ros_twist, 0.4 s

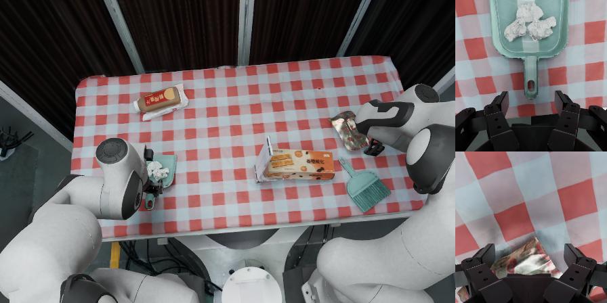R 458 -449 24, 2 12 -99, -95 30 1, 85. L 302 295 119, -3 0 -100, -10 -100 0, 59. Camera 7 57 1192, 36 -2 -93, -7 -100 -1

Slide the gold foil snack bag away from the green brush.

right_twist: {linear: {x: 0.065, y: 0.102, z: -0.004}, angular: {x: 0.08, y: -0.03, z: 0.29}}
right_gripper: {position: 0.085}
left_twist: {linear: {x: 0.000, y: 0.000, z: 0.000}, angular: {x: 0.00, y: 0.00, z: 0.00}}
left_gripper: {position: 0.059}
